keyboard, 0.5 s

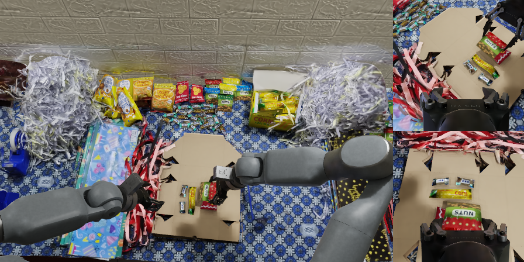R 27 1198 319, -41 91 2, 4 0 100, 77. L -162 1121 294, 36 88 30, 64 0 -77, 81. Camera 1262, -2 90 43, 100 2 0

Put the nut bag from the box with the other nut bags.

R> r17 w1 x2
